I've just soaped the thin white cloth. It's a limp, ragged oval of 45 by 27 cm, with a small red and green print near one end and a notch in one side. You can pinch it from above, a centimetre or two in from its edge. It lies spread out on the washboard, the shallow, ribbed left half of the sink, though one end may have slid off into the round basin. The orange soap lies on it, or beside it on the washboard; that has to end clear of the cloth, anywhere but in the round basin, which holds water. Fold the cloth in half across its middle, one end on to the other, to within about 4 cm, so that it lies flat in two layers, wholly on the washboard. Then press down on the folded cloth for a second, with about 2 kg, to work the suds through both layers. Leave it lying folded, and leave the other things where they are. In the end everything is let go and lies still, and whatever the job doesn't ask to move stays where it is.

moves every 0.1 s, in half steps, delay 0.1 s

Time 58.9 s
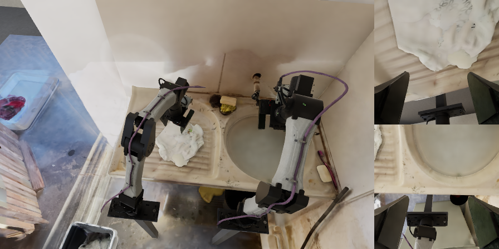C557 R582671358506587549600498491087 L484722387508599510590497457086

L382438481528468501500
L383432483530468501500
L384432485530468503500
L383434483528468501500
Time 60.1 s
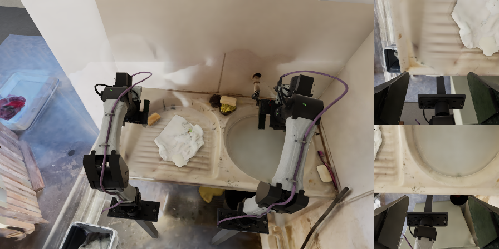C557 R582671358506587549600498491087 L448698376504594535600498493086

L494510506
L494506508
L494498513506500504500
L494494513507500502500
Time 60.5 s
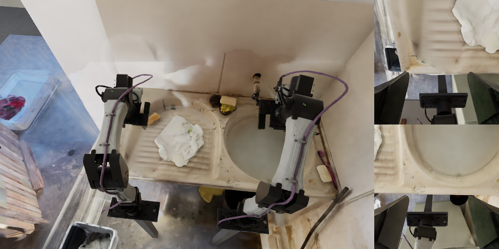C557 R582671358506587549600498491087 L448700376504594534600499491086

L495496510
L497496505
hold
hold
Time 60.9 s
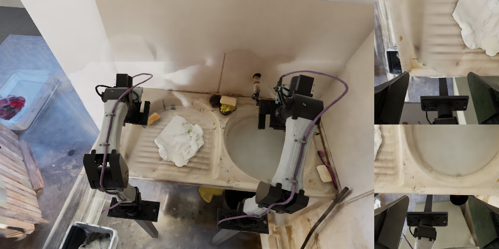C557 R582671358506587549600498491087 L448699377504593536600499490086

hold
hold
hold
hold
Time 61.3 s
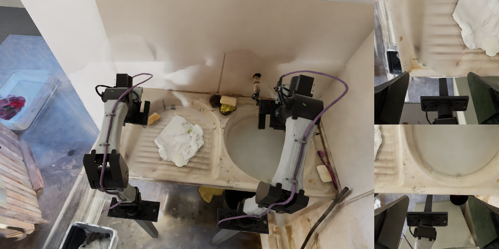C557 R582671358506587549600498491087 L448699377504593536600499490086

hold
hold
hold
hold
